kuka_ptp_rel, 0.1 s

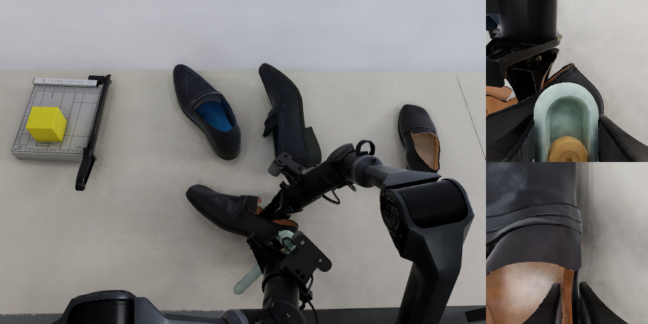R joints 12 119 -60 59 61 -79, 288 -90 40, -22 71 -66, 63 -41 -65, 13. L joints -83 117 -73 63 52 -74, 196 -111 100, 71 -18 -68, -61 -65 -46, 42. Camera -11 3 859, 47 -5 -88, -4 -100 4

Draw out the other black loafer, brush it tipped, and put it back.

R: PTP_REL {A1 0.00, A2 0.00, A3 0.00, A4 -0.01, A5 -0.04, A6 -0.11}
R: GRIP(0.0)
L: PTP_REL {A1 1.27, A2 -1.84, A3 1.42, A4 -1.23, A5 -1.27, A6 1.18}
L: GRIP(0.1)
